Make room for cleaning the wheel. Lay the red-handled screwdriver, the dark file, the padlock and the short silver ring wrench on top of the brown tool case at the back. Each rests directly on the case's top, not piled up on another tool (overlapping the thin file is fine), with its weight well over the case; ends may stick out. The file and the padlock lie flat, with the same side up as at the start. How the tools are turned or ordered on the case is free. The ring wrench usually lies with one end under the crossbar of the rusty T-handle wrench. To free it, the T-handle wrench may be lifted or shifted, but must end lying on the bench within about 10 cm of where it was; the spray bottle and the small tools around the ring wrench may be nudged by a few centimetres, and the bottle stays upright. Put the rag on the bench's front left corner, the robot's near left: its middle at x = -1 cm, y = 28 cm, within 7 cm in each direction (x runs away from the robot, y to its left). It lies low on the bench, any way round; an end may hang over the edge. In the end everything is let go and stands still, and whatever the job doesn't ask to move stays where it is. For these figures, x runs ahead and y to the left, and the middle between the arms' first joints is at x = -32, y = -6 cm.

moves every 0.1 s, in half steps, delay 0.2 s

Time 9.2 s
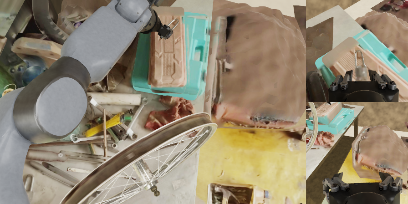C567 R588698263491561579599496514090e564654118 L517698403536583544570507429041e456605290

L498504498
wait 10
L493488491
L486474484
L466460456492506503500
L453450436487512508500
L436464412480520515500
L429484395475526522500e456428486
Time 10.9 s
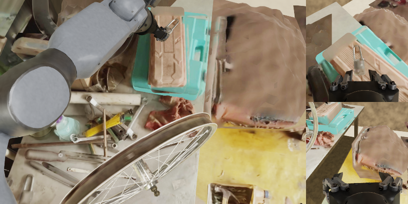C567 R588698263491561579599496514090e564654118 L511693394534586538567506426041e449594289

L420502390473526526500
L425504393473526524500
L423512395475526524494
L418516398479524525494
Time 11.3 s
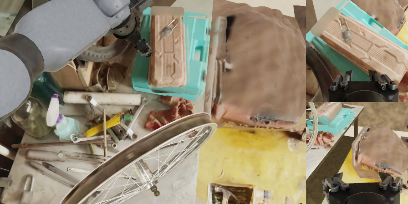C567 R588698263491561579599496514090e564654118 L496693371523596514551500414041e442580287

L417522396481524525491
L421524396481524523494
L419530396481524521492
L418532398483524521495
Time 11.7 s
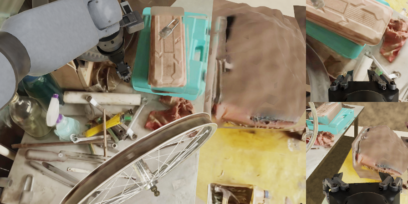C567 R588698263491561579599496514090e564654118 L479698350506600497535495406033e441573284

L418538400483522521492
L420542400483520521494
L421552410486518518495
L426560419488516514500
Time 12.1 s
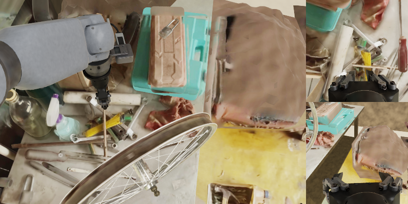C567 R588698263491561579599496514090e564654118 L462707330489598485521487403025e440570283

L442562441491510509500e475526511
L454562460495504505500e472534514
L483534482
L499510494
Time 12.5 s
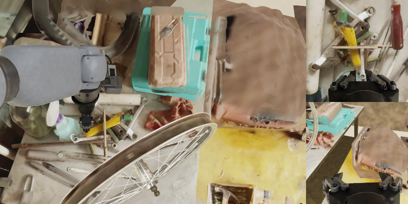C567 R588698263491561579599496514090e564654118 L449719318480596481514483402023e438572284

L505496503
L505496505
L505496505
L505496505
L505496503
L505496505
L503498504
L503498504
L503498504
L503498504
L503498504
L503498504
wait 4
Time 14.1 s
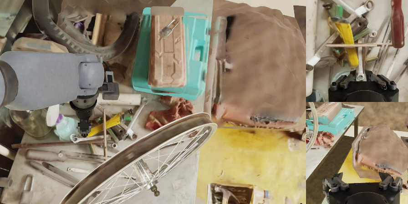C567 R588698263491561579599496514090e564654118 L449720317481596480514483403023e437575285

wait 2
L498502498494502501500
L496506499490502503500
L492512501489502506500
L492512499488502504500
L492512501490500503500
L492514499489500506500
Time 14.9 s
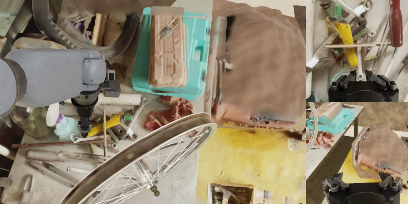C567 R588698263491561579599496514090e564654118 L449721317479594474513476404023e440577286

L492518497489502506500
L490520497489504506500e502542512
L489522493492502503500e491538509
L495528491494500501500
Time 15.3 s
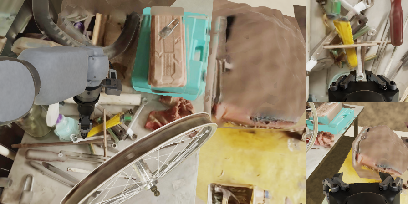C567 R588698263491561579599496514090e564654118 L446723317475591466513468406023e442584288

L495518495
L497508496
hold
hold
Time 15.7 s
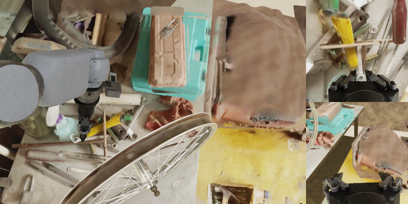C567 R588698263491561579599496514090e564654118 L446727316475590463513466407023e442588289

hold
L498504498
L498508498
L497508496
L497508496
L497506496
L497506496e484506502
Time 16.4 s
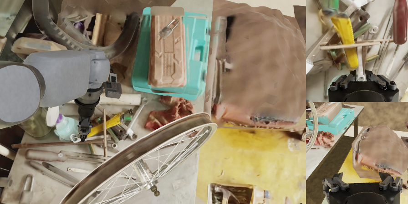C567 R588698263491561579599496514090e564654118 L446728315475590464513466407023e442589289

L497504496500498500478e484506500
L503504494500498498478
L501502496500500500486
L502502498500500500489
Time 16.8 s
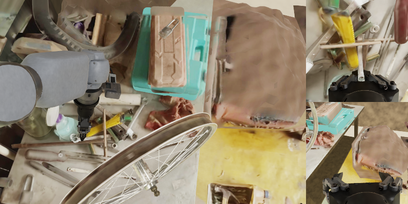C567 R588698263491561579599496514090e564654118 L445728315475590464513466407012e440590289

L502502498500500500489
L502502498500500500489
L501500496
L501498496503498504490
L501494496505498505490
L501492496505500505490
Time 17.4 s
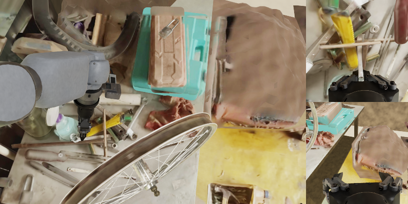C567 R588698263491561579599496514090e564654118 L445728315474590465514467407012e440589289

L503490495505500505490
L505490495505498505490
L505490495505498505490
L505490495505500505490
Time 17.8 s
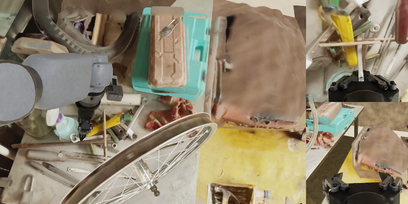C567 R588698263491561579599496514090e564654118 L445726315470590468516472405012e441586288

L506494497
L506498497
L504500499
L504500499
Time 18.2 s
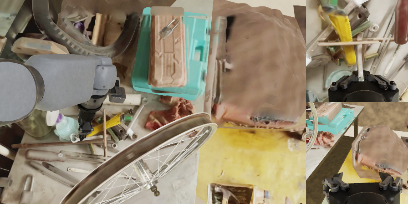C567 R588698263491561579599496514090e564654118 L445725314468590470517474405012e442585288

L504500499
L504500499
L504500499
L504500499
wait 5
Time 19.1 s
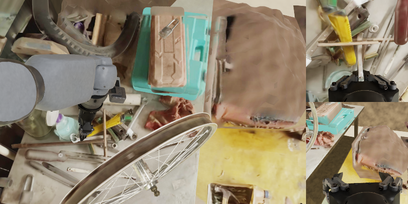C567 R588698263491561579599496514090e564654118 L445725314468590470517474405012e442585288

hold
hold
hold
L497498496504496501490
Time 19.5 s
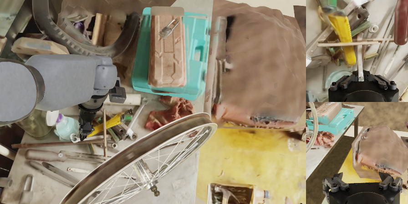C567 R588698263491561579599496514090e564654118 L445725314468590470517474405012e442584288

L497496494506494503490
L493494493509492505490
L491492491511492507490
L488490487513490508490e533464487
L484488484514488510490
